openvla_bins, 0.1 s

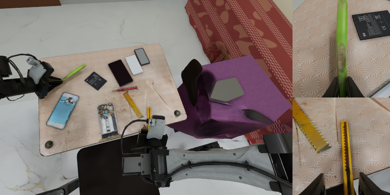R 12 124 566, -11 -40 91, 98 9 16, 38. L -372 -69 590, 49 -24 84, 70 69 -20, 10. Camera 614, 12 -37 -92

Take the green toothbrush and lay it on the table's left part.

128 128 128 128 129 128 98 128 128 128 128 128 128 0
